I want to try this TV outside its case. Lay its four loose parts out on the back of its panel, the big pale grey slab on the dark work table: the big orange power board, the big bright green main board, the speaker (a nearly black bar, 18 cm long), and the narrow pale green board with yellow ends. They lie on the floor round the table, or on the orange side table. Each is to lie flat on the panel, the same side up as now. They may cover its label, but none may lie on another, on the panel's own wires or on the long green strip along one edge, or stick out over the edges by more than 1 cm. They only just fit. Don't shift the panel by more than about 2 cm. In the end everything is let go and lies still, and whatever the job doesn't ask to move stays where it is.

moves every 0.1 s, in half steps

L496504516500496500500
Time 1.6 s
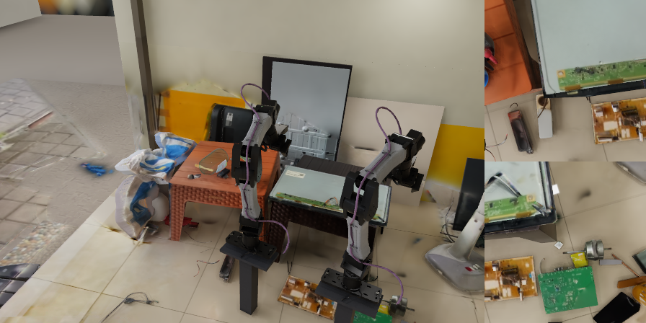C530 R642701551525588540585500448090 L536701614525588541587499450090

L492506531502492501500
L483514571504482501491
L473520609507472502491
L464526645513462501488
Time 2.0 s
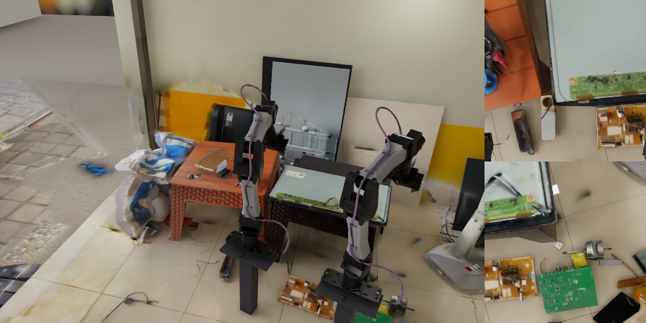C530 R642701551525588540585500448090 L534705624520589541590499457080

L462522667519458501492
L458516676527456499488
L455510681531456498492
L451510682534456497491
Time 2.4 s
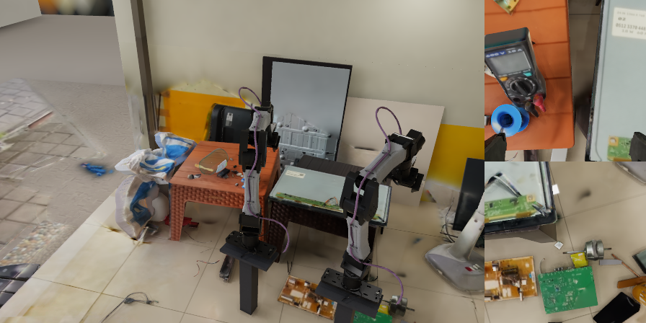C530 R642701551525588540585500448090 L527713648510587549597502477065

L449510682534454497495
L448512683538454496500
L446512684540454495500
L446510671540456495500
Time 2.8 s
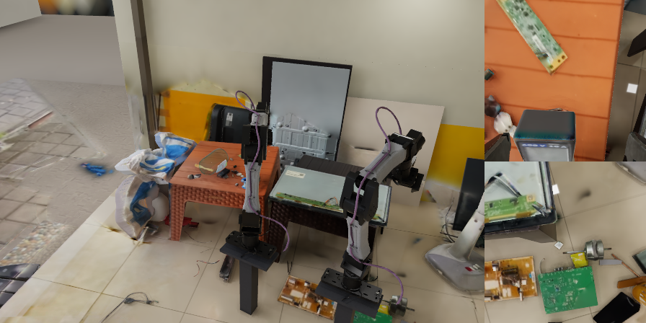C530 R642701551525588540585500448090 L520721674499580560600503498062

L447506660540458495500
L458496624536466496500
L466488593532474497500
L477478558524482497500
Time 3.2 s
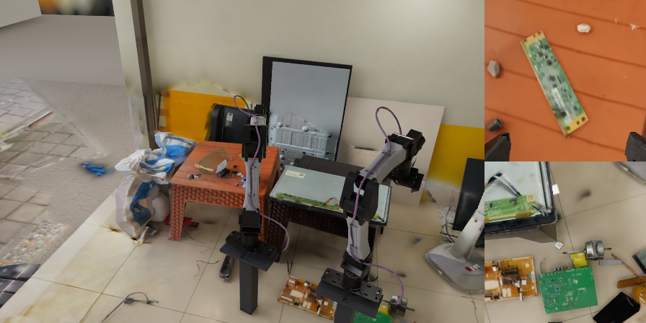C530 R642701551525588540585500448090 L515725690490573568599501513062

L484472540518488499500
L487476529515492500500
L489484522510494499500
L490490517508496500500
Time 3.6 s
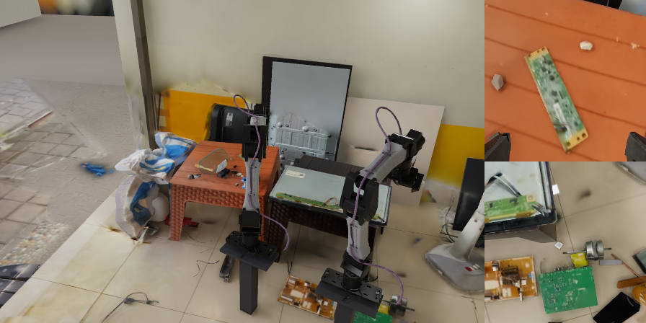C530 R642701551525588540585500448090 L515723692489570571599500515062

L490492517506496500500
L492492515506496500500
L493496510
L497498505
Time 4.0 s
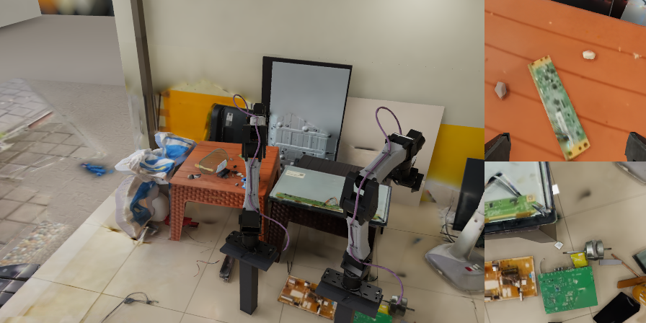C530 R642701551525588540585500448090 L514722694488568573599500517062

hold
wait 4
L507498488498500499500
L512494476
L515488444493498498500
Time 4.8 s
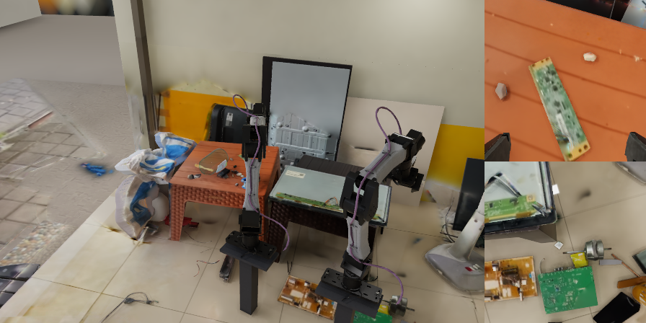C530 R642701551525588540585500448090 L513722694487568572598500518062

L516480410489496499500
L519464384487496497500
L524448377489494497500
L517454398491496498500
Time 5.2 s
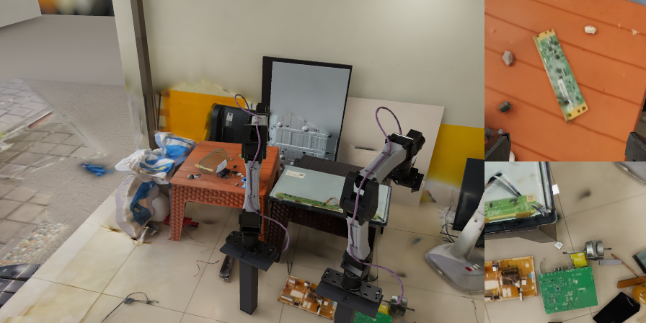C530 R642701551525588540585500448090 L516718681487571569598499520062

L509478414489496499500
L504502441487496499500
L502514456488498501500
L505510465490500501500
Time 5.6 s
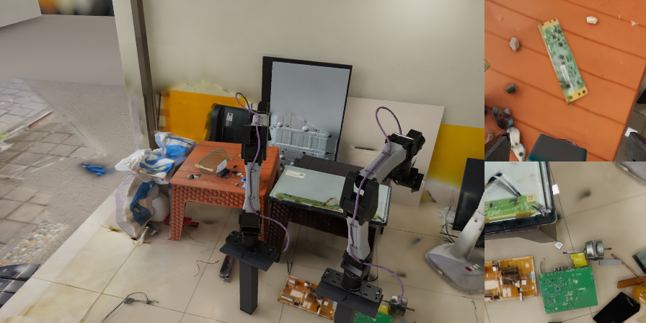C530 R642701551525588540585500448090 L516716675486572568597499522062

L504506470492500502500
L505502472494502502500
L505502472
L504498476
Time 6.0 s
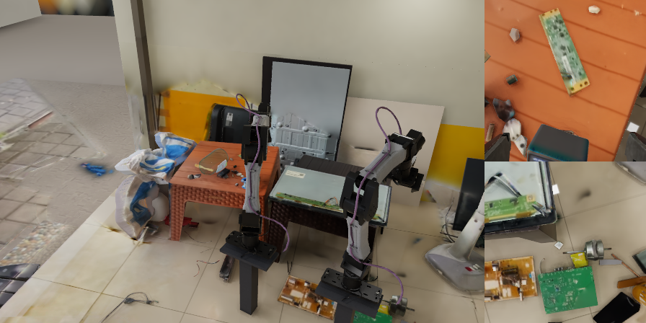C530 R642701551525588540585500448090 L516717673485574566598500522062

L502492485
L500492494
hold
hold
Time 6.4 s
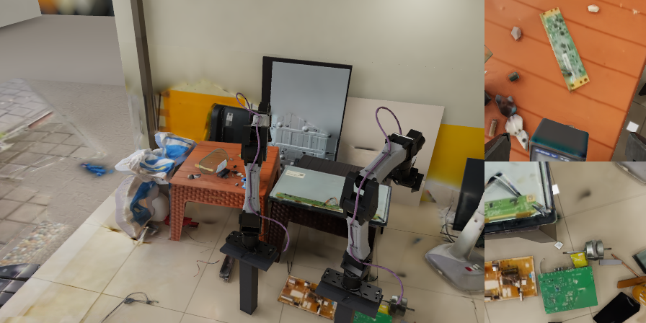C530 R642701551525588540585500448090 L517716672486574566598500522062

L500504500
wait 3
L497504513498496501500
L492506525498492499500
L488510555496484499500
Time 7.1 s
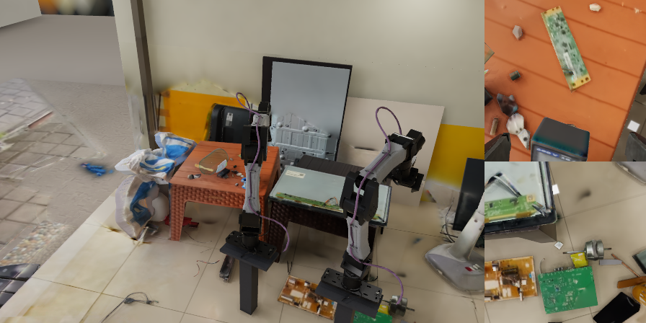C530 R642701551525588540585500448090 L516715673485574565597500523062

L484520583494478500500
L478538600492472500500
L476552598489470499500
L473560591491468498500
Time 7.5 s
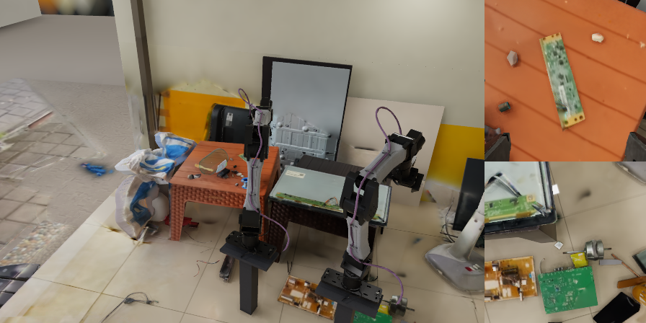C530 R642701551525588540585500448090 L516718690479574563595499533062

L467562584494466500500
L464580564493466498500
L460596551493466498500
L462614527489470497500
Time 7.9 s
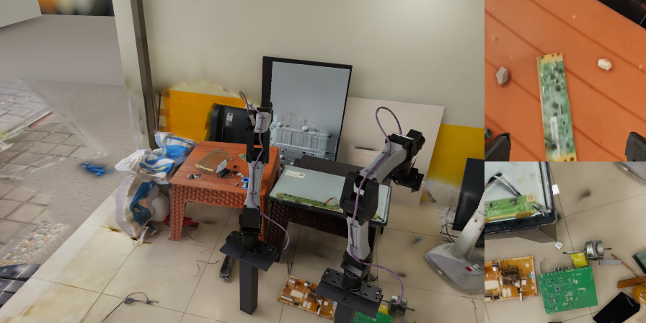C530 R642701551525588540585500448090 L514727701471575560589498545062

L467616522491474496500
L473604514493480498500
L477594513498486499500
L481576514500490500500
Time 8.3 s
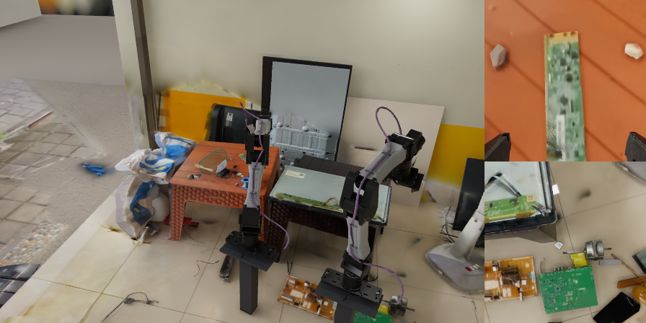C530 R642701551525588540585500448090 L512742701468579552586501551062

L482552516502492499500
L483514521508492500500
L483508521508494500500
L483512515506494500500
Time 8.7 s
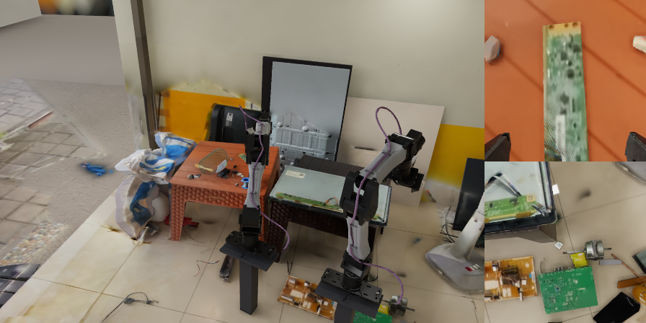C530 R642701551525588540585500448090 L512744702468579553586500552062

L483514513504494501500
L484514511502494501500
L484512509502494501500
L486514508
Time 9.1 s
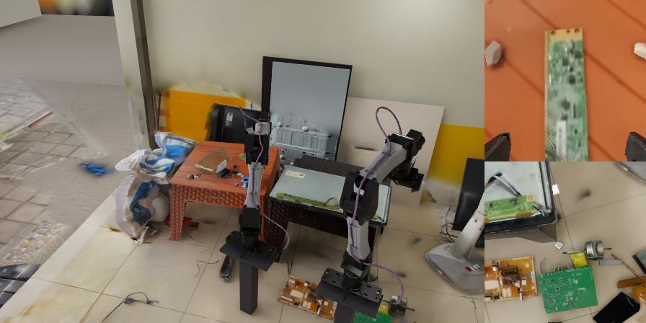C530 R642701551525588540585500448090 L511744703467578554585500553062

L490514507
L497514505
L501512502
L502506501
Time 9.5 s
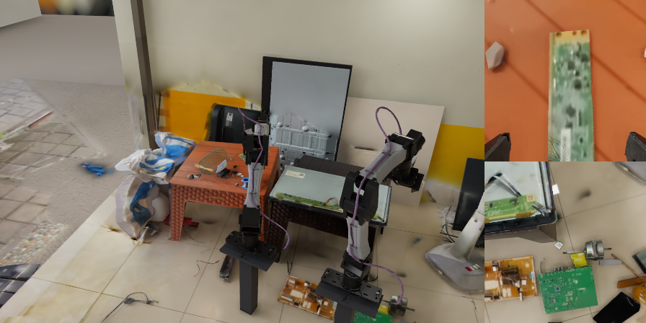C530 R642701551525588540585500448090 L510747703466578553584500554062

L502496501
L502492501
L502492501
L502494499
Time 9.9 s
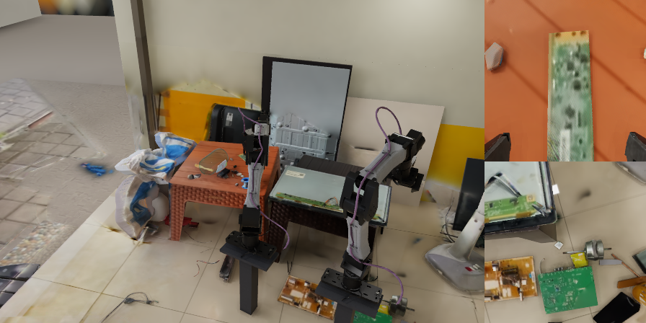C530 R642701551525588540585500448090 L510747704466577553584500554062

L502496499
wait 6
L501508498498500499500
L502514499
L502532501495500495500
L502548501490502494500
L503562503490502493500
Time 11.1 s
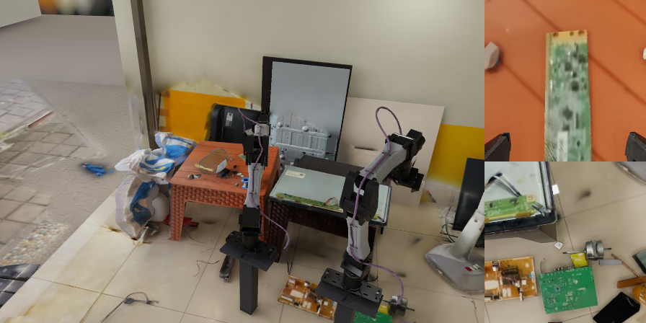C530 R642701551525588540585500448090 L510749704466578553584500554062

L501568502487502491500
L498560501490500493500
L497546503494500493500
L496536501496500495500
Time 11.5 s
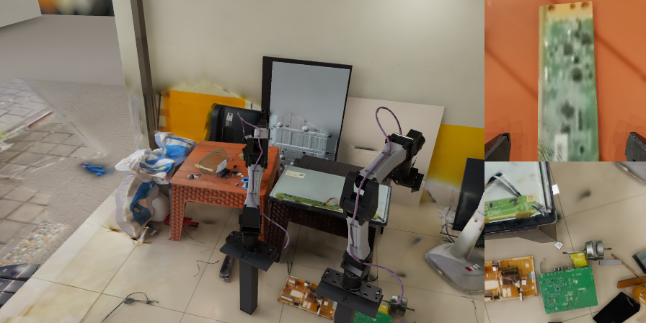C530 R642701551525588540585500448090 L510756704468581550584500554062

L499532502
L499532502
L498530501
L498524501
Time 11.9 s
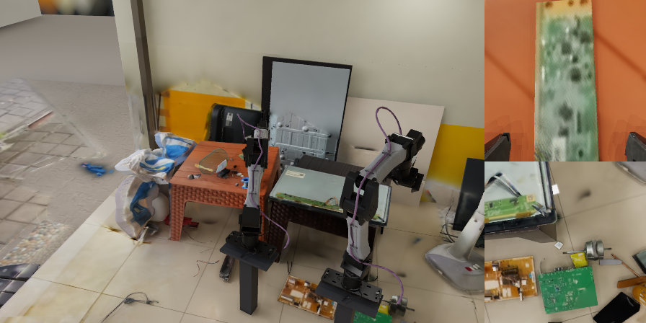C530 R642701551525588540585500448090 L510758705468581550584500554062

L498524501
L498522499
L498518501
L498518501
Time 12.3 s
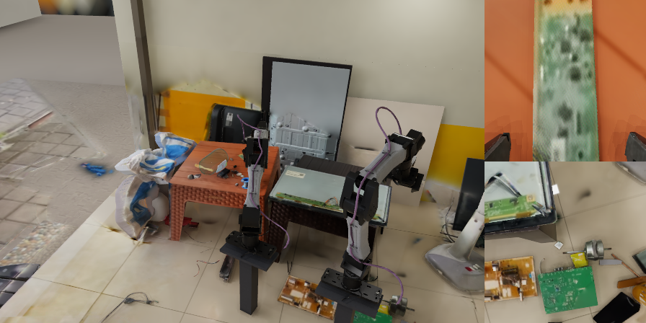C530 R642701551525588540585500448090 L510759705469581550585500553062

L498518499
L498516499
L499512498
L500506500
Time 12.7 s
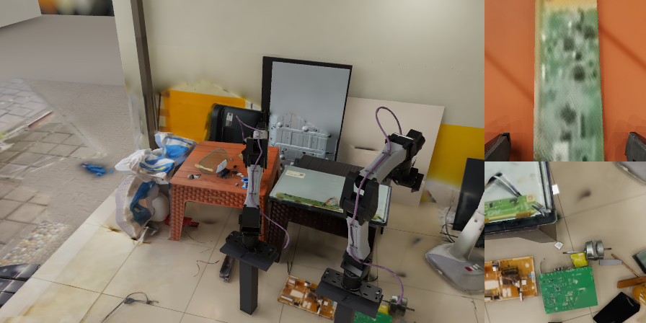C530 R642701551525588540585500448090 L510760705470581549584499554062

L502504499
L502504499
L502504499
L499504498
L502504499
L499504498
L502504499
L502504499
hold
L499504498
L500504500498500501460
L500504500498500501460
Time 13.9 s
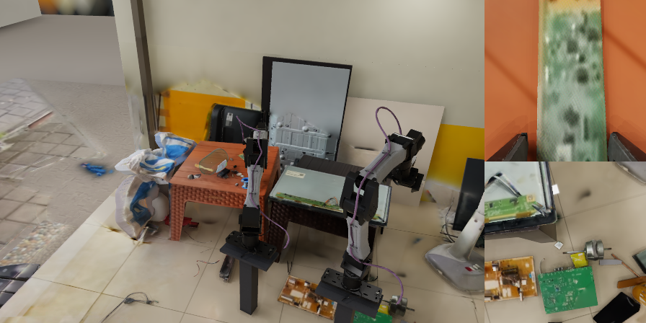C530 R642701551525588540585500448090 L509760705469581550584499554040

L502502499498500499460
L502504493496500499463
L502504491496500499463
L502504491498500499463
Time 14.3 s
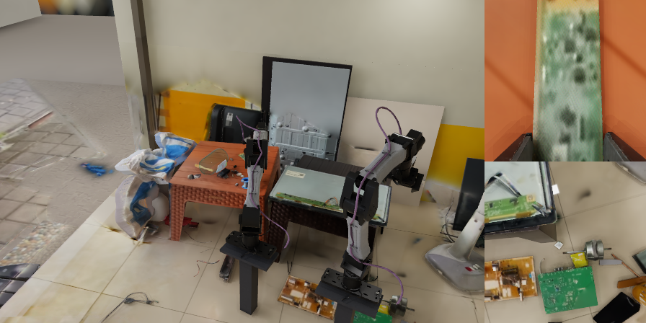C530 R642701551525588540585500448090 L509760706469581550584499554037

L502504491
L502504491
L500504492
L500504492
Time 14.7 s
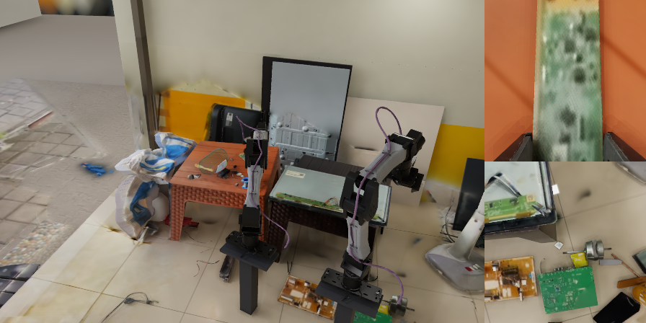C530 R642701551525588540585500448090 L509760706469581550584499554037

L500508492494500500490
L500514492492500500490
L500492492492500500490
L499472490494500500490
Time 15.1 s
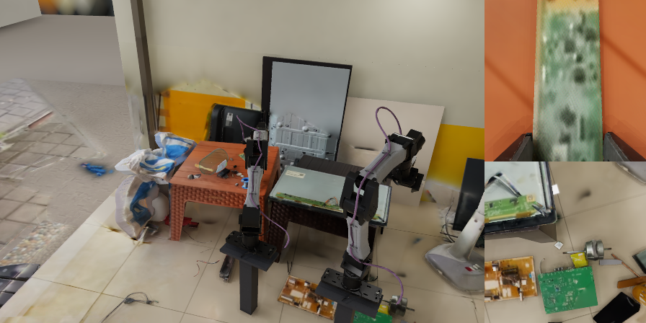C530 R642701551525588540585500448090 L509760706469581549584499554037

L499454490
L499440490500502500490
L497444497
L496450501507500502490
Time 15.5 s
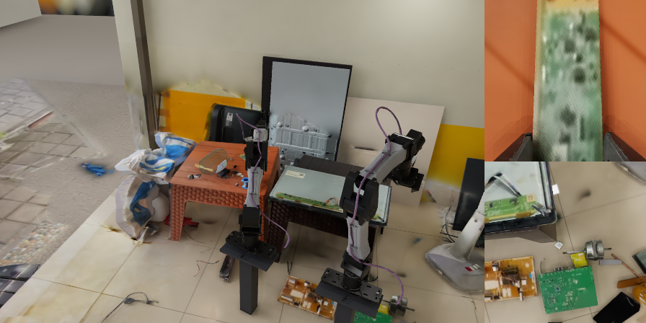C530 R642701551525588540585500448090 L510759704471584545584500554037

L495448505509500504490
L495448505509500504490
L495448505509500504490
L495448505509500504490
L495448505509500504490
L495450505509500504490
L496452509511500503490
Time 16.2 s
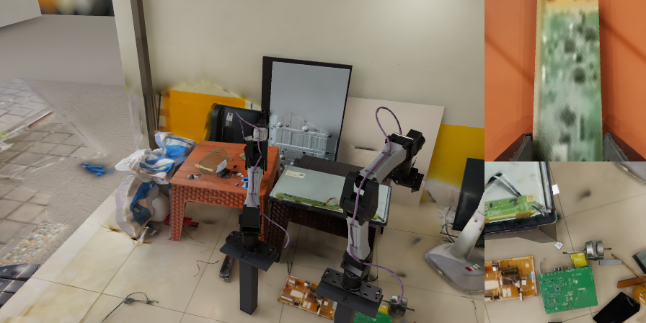C530 R642701551525588540585500448090 L510757703470584546584500554037

L497462511509500504490
L496480509507500502490
L498498507
L499506504
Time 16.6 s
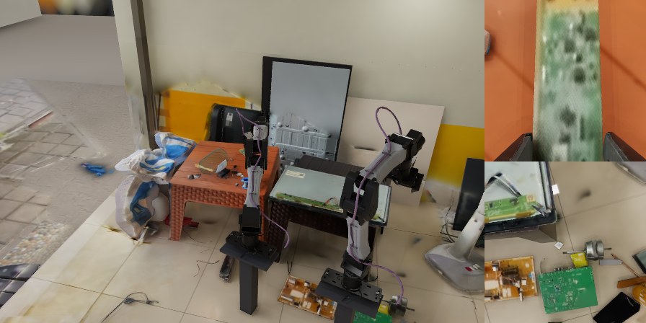C530 R642701551525588540585500448090 L510752704469582548584500554037

L501508504
L501506504
L501506504
L501508502
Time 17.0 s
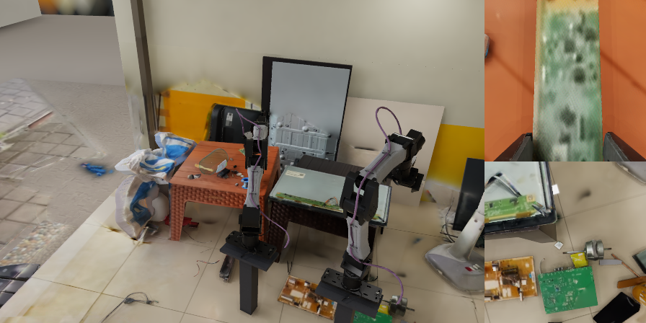C530 R642701551525588540585500448090 L510752704469582549584499554037

L500508500
L500508500
L499508498
L499506498
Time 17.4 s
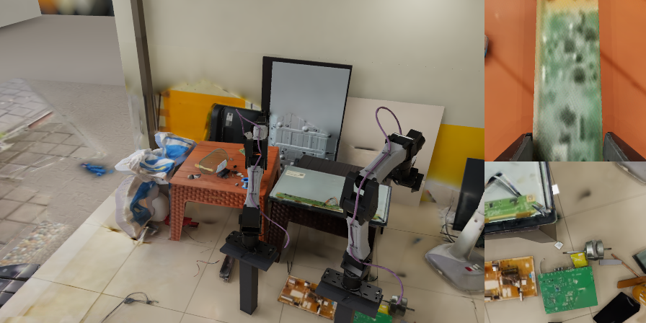C530 R642701551525588540585500448090 L510752705469582549584499554037

L499504498
hold
hold
L523478508504510499490
L547454518510522499490
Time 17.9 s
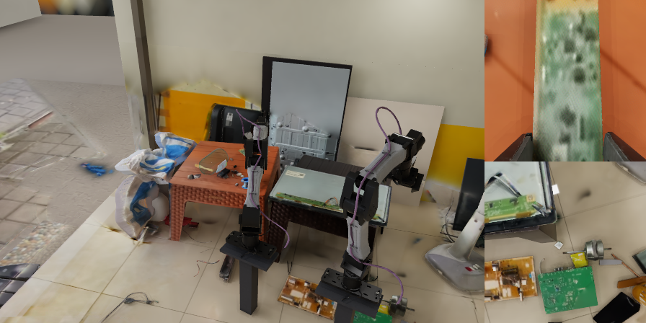C530 R642701551525588540585500448090 L510752705470581549585500553037

L579436522512540499490
L606422524512556499490
L641432506508568498490
L659448489502576499490
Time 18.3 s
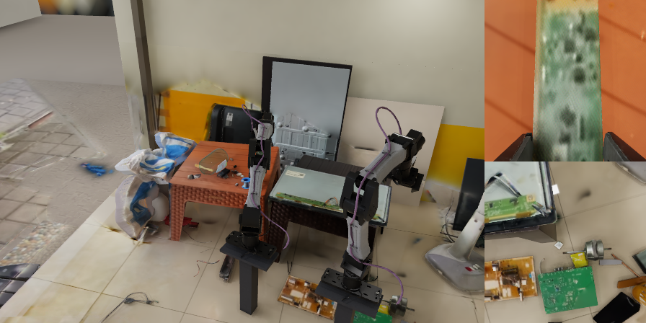C530 R642701551525588540585500448090 L523746706482580557595500531037

L665464460496570501490
L664462448496562499490
L653454432499546498490
L642446423503532495490
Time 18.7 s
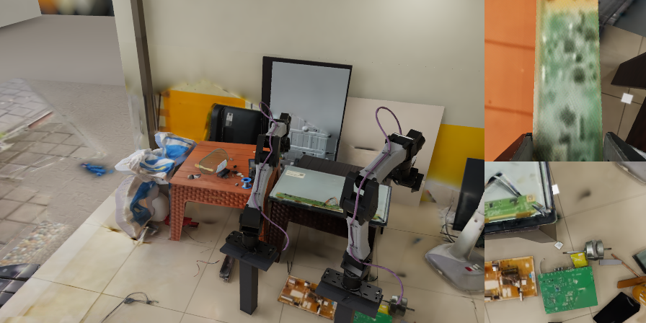C530 R642701551525588540585500448090 L548745697497583555600503502038

L634446408505526495490
L631446405509522493490
L623456399508520492490
L618462396508518492490
